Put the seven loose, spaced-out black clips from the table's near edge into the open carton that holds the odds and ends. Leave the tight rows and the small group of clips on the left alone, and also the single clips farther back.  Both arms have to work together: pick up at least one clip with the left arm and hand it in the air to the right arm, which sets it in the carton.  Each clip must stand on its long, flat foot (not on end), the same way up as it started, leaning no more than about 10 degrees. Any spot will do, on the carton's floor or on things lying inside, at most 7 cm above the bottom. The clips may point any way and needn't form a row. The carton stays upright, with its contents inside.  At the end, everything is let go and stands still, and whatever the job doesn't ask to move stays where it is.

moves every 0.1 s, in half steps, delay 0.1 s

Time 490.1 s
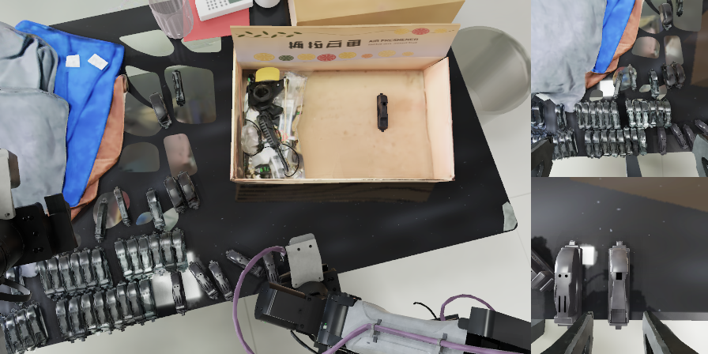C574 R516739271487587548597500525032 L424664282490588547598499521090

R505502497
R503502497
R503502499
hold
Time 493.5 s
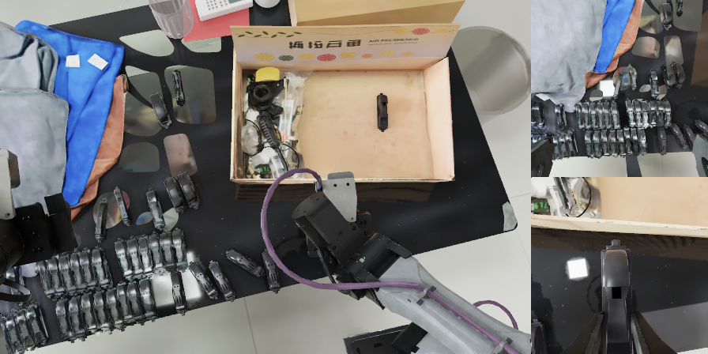C574 R530724296498587549600498507017 L424664282490588547598499521090

R537484646504490508500
R535478654508492509500
R536478656510494507500
R540482658510496507500
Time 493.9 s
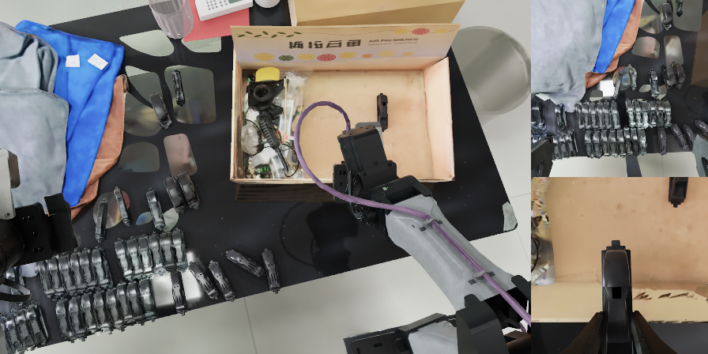C574 R542725318501589545600497503017 L424664282490588547598499521090

R538502651510496507500
R536522644508498507500
R519546611506496506500
R505558588508496507500
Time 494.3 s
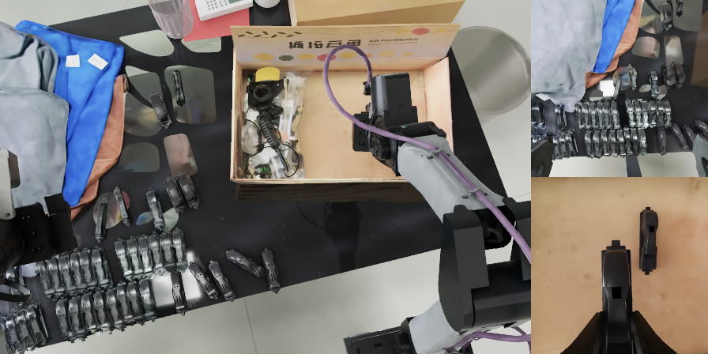C574 R551728338502589546600498499017 L424664282490588547598499521090

R494550559509494505500
R489536547511496506500
R487508540513496506500
R488490536513498506500
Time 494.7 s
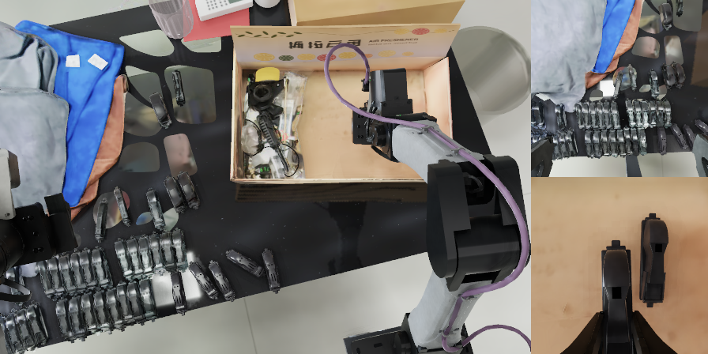C574 R553741346502590544600497500017 L424664282490588547598499521090

R488482532513498506500
R490484526510498507500
R491486522506498506500
R490488518506498506500
